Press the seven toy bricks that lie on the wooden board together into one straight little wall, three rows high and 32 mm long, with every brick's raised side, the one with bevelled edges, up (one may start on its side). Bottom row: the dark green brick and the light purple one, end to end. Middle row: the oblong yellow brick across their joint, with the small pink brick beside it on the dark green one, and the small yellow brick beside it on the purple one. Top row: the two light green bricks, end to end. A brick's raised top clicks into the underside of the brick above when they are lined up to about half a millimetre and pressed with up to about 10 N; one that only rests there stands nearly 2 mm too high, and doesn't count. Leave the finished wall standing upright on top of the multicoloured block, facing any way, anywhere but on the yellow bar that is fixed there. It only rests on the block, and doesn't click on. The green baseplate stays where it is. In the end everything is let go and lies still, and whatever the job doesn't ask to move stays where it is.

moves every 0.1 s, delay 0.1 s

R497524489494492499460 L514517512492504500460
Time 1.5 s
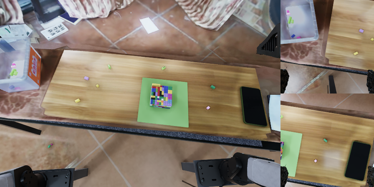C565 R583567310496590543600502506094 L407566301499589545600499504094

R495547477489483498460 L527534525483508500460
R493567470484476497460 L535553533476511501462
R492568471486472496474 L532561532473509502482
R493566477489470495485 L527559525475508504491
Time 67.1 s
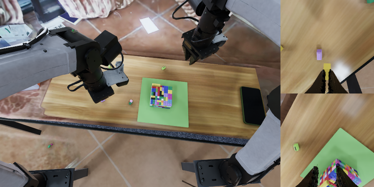C565 R546607330499600500550500414023 L468624302500600500553500415006

L497517502
L497516502
L496516501
L496516501
L496516501
L496516501
L496515501
L497513502
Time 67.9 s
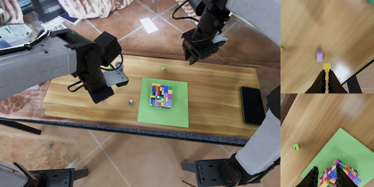C565 R546607330499600500550500414023 L468625302500600500554500416006

L498511502
L498511501
L498511501
L498511501
L498511501
L498511501
L498509501
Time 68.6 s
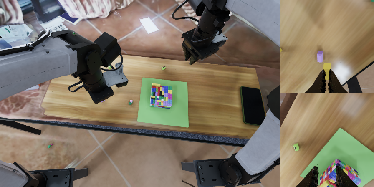C565 R546607330499600500550500414023 L468626302499600500554500416006

L499507501
L499507500
L498507500
L498507500
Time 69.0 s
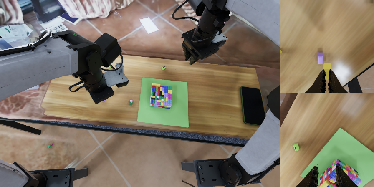C565 R546607330499600500550500414023 L468626302500600500553500415006

L498507500
L498506500
L498506500
L499506500
L499505500
L499505500
L498508501
L498511503
L497513503
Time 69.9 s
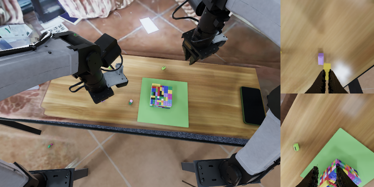C565 R546607330499600500550500414023 L468627303499600500553500415006

L497513504
L498512504
L498510504
L499509503
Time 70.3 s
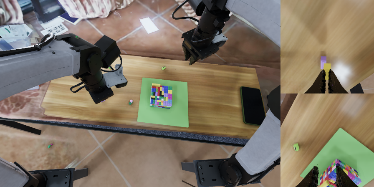C565 R546607330499600500550500414023 L467630304499600499554500416006

L499508502
L499507501
L499506500
L499505500
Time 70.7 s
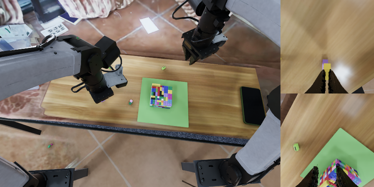C565 R546607330499600500550500414023 L467631304500600500553500415006

L499505500
L499505500
L499505500
L499505500
L498505500
L498504500
L499502500
hold
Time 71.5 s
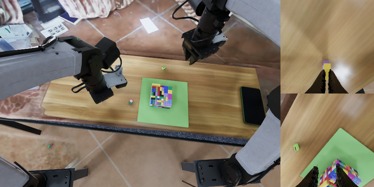C565 R546607330499600500550500414023 L467632304499600499553500415006

hold
L500502500
L500503500
L499504500
L499504500
L499503500
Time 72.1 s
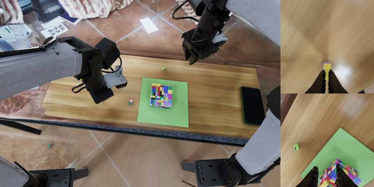C565 R546607330499600500550500414023 L467633304499600499553500415006

L499502501
hold
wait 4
L499502499
L499502499
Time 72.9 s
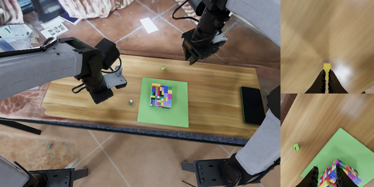C565 R546607330499600500550500414023 L466634305499600499553500415006

L499502500
hold
L500501500
hold
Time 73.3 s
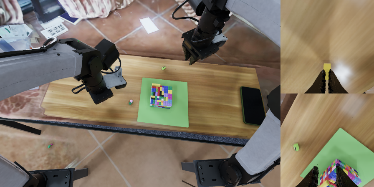C565 R546607330499600500550500414023 L466634304499600499553500415006

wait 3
L500501500
L500502500
L499504498499500501495
L498505497498500502495
L497508495497500502495
L496510494496500503495
L496514492495500503495
L494517490494500504495
L493519488493500504495
L492522486492500505495
L492522486492500505495
L492522486492500505495
L496511493496500503495
L500500500500500500495
L501494497
L503487495
L504478491
L505468488
L505461486
L507455486
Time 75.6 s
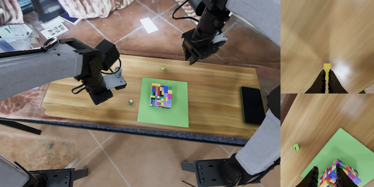C565 R546607330499600500550500414023 L466634303498600497553499415006

L506460490
L504468493
L502476494
L502479495
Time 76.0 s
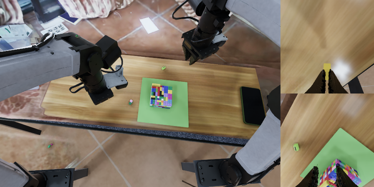C565 R546607330499600500550500414023 L467628301498600497553499415006

L503479496
L503479497
L503479497
L503479497
L503479497
L503479497
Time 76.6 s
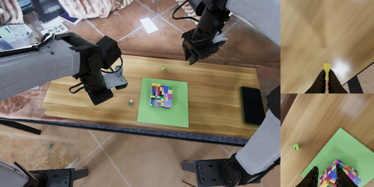C565 R546607330499600500550500414023 L467628301498600497553499415006

L503481498
L502486498
L500494498
hold
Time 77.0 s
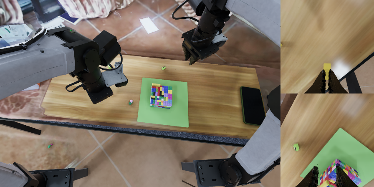C565 R546607330499600500550500414023 L468623301499600499553500415006

hold
hold
hold
L525490490500492500495
L549480480500484500495
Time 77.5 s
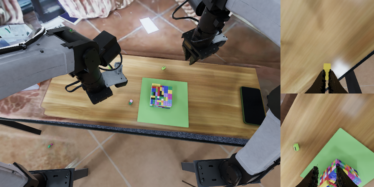C565 R546607330499600500550500414023 L468623300499600499554500416006

L570479475500478500495
L572489474498472501495
L540518487494470504495
L512538499493472506495
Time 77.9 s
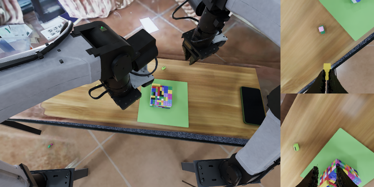C565 R546607330499600500550500414023 L492612293504600505565501424006

L493544508494479506495
L492543513496486504495
L495541513497492502495
L499540514498496501495
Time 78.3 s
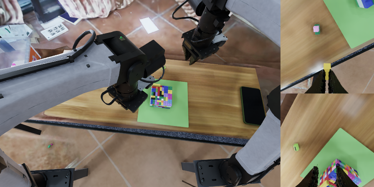C565 R546607330499600500550500414023 L492619293499600500578501437006

L501535512
L501531511
L501527509
L500525507
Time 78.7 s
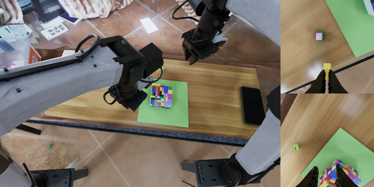C565 R546607330499600500550500414023 L492623295499600500579501439006

L499524506
L498524505
L498524505
L498524505
L498523505
L498523505
L498523505
L498523505
L498523505
L498520504
